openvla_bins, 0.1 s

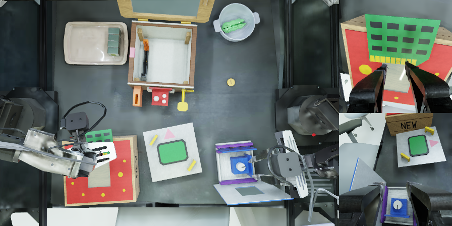R 222 145 651, -67 27 69, -15 -96 24, 29. L -223 123 723, -15 7 99, 96 -21 16, 26. Camera 886, 2 -3 -100

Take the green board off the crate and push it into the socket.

128 128 128 128 128 128 118 127 116 127 118 114 108 103
